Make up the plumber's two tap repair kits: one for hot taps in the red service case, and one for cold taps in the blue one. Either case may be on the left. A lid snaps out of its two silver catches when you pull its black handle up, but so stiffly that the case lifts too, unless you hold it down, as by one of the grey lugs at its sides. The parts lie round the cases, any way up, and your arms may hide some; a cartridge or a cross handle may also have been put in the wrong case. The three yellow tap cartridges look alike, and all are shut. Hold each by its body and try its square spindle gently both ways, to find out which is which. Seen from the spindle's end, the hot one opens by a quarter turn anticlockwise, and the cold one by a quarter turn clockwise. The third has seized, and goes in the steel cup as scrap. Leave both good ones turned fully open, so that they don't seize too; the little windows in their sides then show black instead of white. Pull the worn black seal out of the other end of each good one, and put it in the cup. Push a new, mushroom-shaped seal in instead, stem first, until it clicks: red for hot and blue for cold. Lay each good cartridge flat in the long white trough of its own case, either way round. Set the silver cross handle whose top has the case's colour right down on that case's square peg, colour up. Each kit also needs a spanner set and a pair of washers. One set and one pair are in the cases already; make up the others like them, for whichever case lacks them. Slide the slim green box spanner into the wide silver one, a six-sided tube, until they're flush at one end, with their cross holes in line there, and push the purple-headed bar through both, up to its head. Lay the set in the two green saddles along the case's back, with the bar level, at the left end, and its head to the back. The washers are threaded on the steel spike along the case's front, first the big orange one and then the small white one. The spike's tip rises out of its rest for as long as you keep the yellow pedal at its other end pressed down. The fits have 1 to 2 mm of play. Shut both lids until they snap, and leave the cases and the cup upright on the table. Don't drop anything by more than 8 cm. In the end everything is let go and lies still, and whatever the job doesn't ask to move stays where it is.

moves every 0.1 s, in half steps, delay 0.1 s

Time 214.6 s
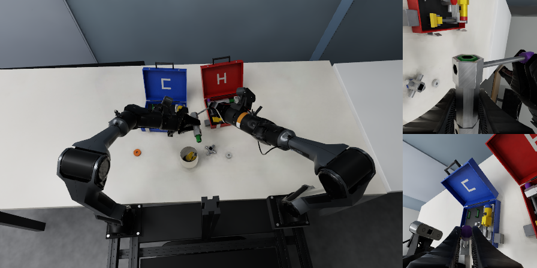C562 R508680374435539565559580512013 L496693362589542515541409509024

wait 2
R496500498
R492504498
R489508498
R486510497499502503490
R486512497
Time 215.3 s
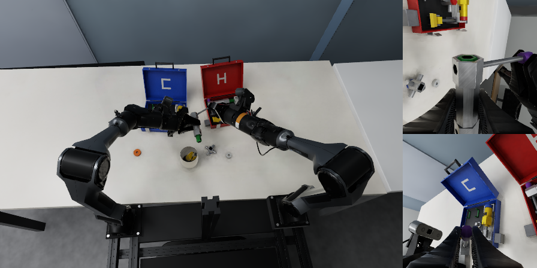C562 R506681374435539565559580512013 L496693362589542515541409508024

R486512497
R486510497
R486510497
R492506498
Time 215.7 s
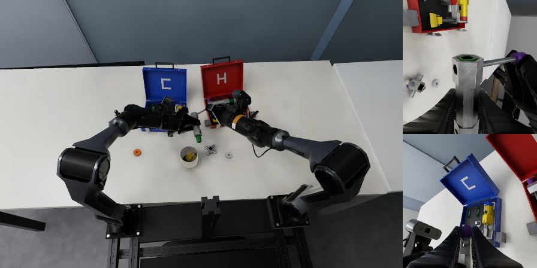C562 R504683373435539566559580511013 L496693362589542515541409508024

R496504498
hold
hold
R491508497
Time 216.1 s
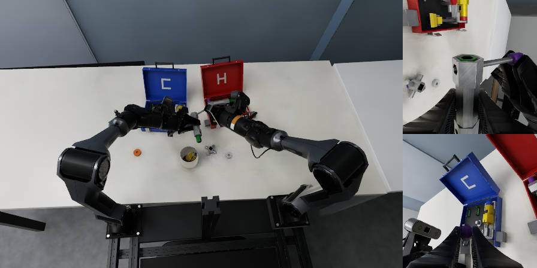C562 R503683373435539566559580511013 L496693362589542515541409508024

R481514496
R475520495502500503490
R474520493
R474520493
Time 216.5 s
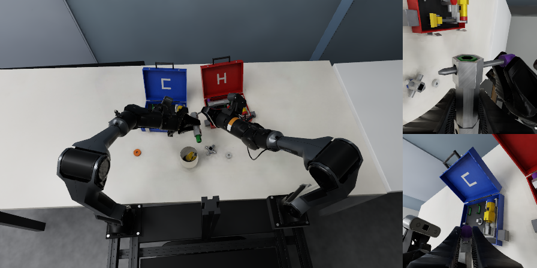C562 R500686373435538565558580512013 L496693362589542515541409508024

R476518492
R477518494
R477518494
R483512497
